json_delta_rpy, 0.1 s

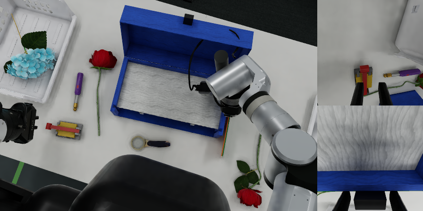R 437 -183 104, 2 -22 -97, 100 8 0, 61. L 174 414 109, 23 -10 -97, 96 16 21, 24. Camera 168 -9 1071, 19 6 -98, 30 -95 0

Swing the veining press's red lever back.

{"right": {"position": {"x": 0.1, "y": -0.3, "z": 0.8}}, "left": {"grip": 0.27}}
